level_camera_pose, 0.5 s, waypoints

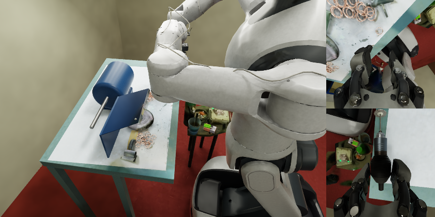R 77 563 959, 0 86 -50, -100 0 -1, 44. L 44 540 731, 4 100 1, 82 -4 57, 32. Camera 626, 0 68 73, 100 0 0
R519641490500586450400500499044 L511635433504600501582496557032

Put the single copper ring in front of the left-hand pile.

R519640494500587450400500499000 L508643436500600501582499558031
